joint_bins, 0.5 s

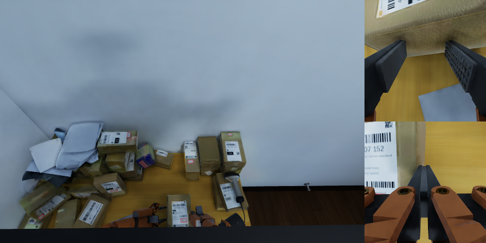R joints 91 -94 -117 -74 -5 50 26, 289 -60 113, 41 19 -89, 9 -98 -17, 0. L joints -71 -80 140 -88 1 28 50, 295 84 103, 35 -56 -75, -91 -1 -41, 47. Torso joints 245. Base. Camera 59 1 1065, 66 -1 -75, -1 -100 0

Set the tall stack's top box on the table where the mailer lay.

127 126 126 138 124 116 133 0 129 128 127 138 126 116 130 169 128 128 128 128
